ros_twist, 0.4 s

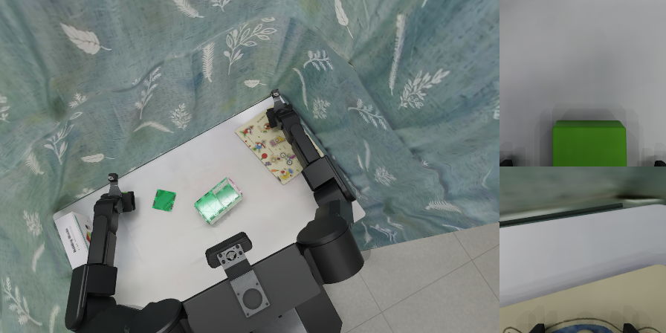R 552 -384 20, 67 -6 -74, -9 -100 0, 34. L 487 278 17, 35 -14 -92, -37 -93 0, 60. Camera 35 -16 1291, 26 -13 -96, -45 -89 0

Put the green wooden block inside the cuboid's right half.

right_twist: {linear: {x: 0.000, y: 0.001, z: -0.004}, angular: {x: 0.01, y: 0.01, z: -0.01}}
right_gripper: {position: 0.028}
left_twist: {linear: {x: 0.000, y: 0.001, z: -0.001}, angular: {x: 0.01, y: -0.01, z: 0.00}}
left_gripper: {position: 0.054}
